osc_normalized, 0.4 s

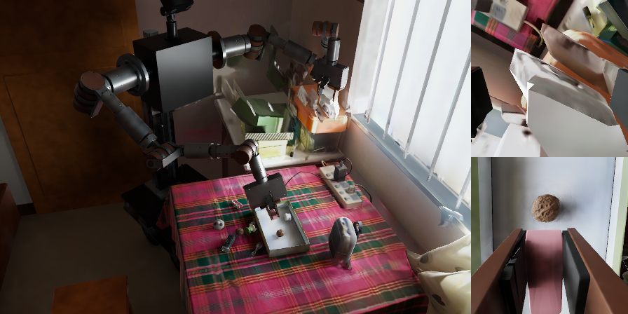R 659 -84 83, 40 8 -91, -44 -86 -27, 19. L 478 427 344, 0 2 -100, -100 -3 0, 72. Camera 1400 -949 1117, -61 55 -56, 67 74 0

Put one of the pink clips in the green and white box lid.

[0.010, 0.045, -0.122, 0.000, 0.000, 0.000, 0.59, 0.000, 0.000, 0.000, 0.000, 0.000, 0.000, -0.99]
